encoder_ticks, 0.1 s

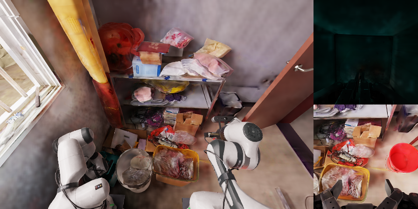R joints -2 -64 -9 -163 -6 127 -6, 346 -374 801, 46 -1 -89, -1 -100 1, 89. L joints 30 74 -5 -127 -10 200 141, 319 467 120, -1 -3 -100, -97 22 0, 8. Camera -79 -31 1524, 68 2 -73, 4 -100 1
2021,1321,1950,191,1981,3490,1976,89,2393,2889,1995,607,1931,4320,3652,8

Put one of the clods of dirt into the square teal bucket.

2021,1321,1950,191,1981,3490,1976,89,2376,2980,2011,690,1941,4342,3657,0
